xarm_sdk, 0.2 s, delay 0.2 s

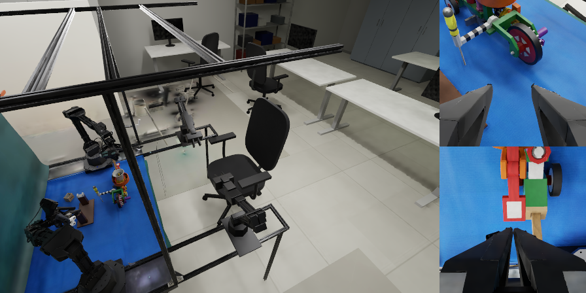R -157 -223 201, 0 -1 -100, 100 -4 0, 0. L 54 136 231, -63 -63 -45, -71 70 0, 31. Camera -346 1033 1182, -32 -70 -63, -91 42 0
right.set_servo_cartesian([-157.4, -223.1, 200.8, -179.9, 0.3, 87.5])
right.set_gripper_position(0)
left.set_servo_cartesian([54.3, 136.4, 230.6, 179.8, -63.0, -134.6])
left.set_gripper_position(399)

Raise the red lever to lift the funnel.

right.set_servo_cartesian([-158.8, -219.5, 183.2, -179.4, -0.5, 87.9])
left.set_servo_cartesian([54.3, 136.4, 230.6, 179.7, -63.1, -134.5])
left.set_gripper_position(412)
